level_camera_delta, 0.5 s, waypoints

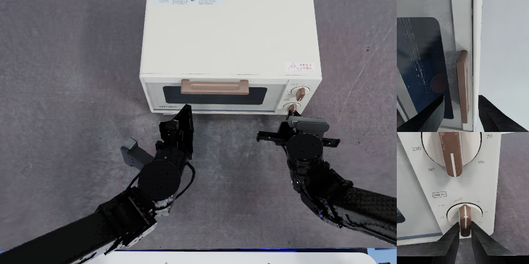R 198 754 329, 2 39 92, 99 12 -7, 11. L -32 635 278, 27 16 95, 5 -99 15, 35. Camera 831, -2 93 36, 100 2 0

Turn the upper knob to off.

R500475488505493483520 L500500500500500500499
